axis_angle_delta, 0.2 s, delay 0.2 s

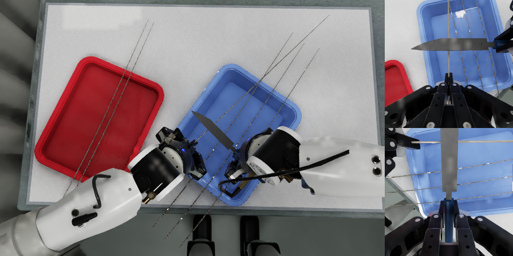R 331 15 166, 5 14 -99, 72 -69 -6, 15. L 355 120 152, 32 -28 -90, -72 -69 -4, 3. Camera 290 113 837, 15 1 -99, 2 -100 -1

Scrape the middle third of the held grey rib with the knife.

right position: 4.4 -4.5 0.3; rotation: -0.03 -0.39 -0.92 0.9; gripper: 0.0
left position: 0.0 0.0 0.0; gripper: 0.0
